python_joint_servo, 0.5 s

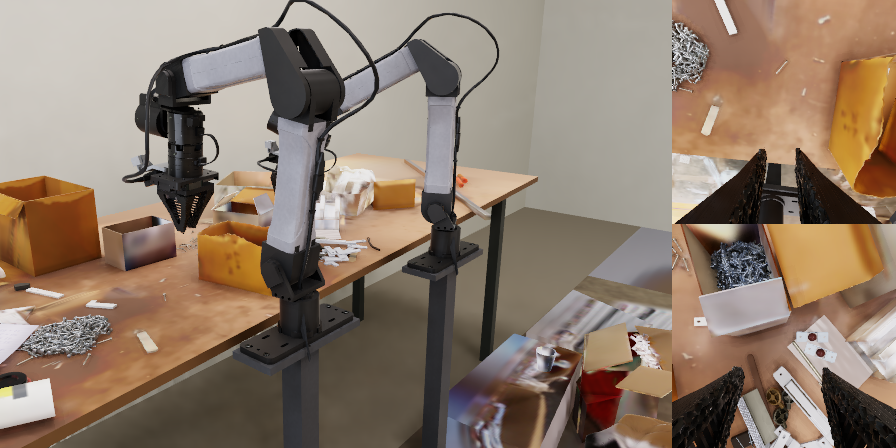R joints 24 90 61 -36 13 21, 350 -119 111, 47 -5 -88, -2 -100 5, 65. L joints 4 81 69 -74 -1 -6, 250 248 157, 8 2 -100, 16 -99 -1, 26. Camera -580 854 454, 60 -74 -29, -78 -63 0
right.servo_j([0.418, 1.573, 1.070, -0.626, 0.235, 0.361])
right.gripper.move(0.065)
left.servo_j([0.063, 1.417, 1.211, -1.283, -0.011, -0.112])
left.gripper.move(0.026)

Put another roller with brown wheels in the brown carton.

right.servo_j([0.248, 1.602, 0.954, -0.357, 0.127, 0.198])
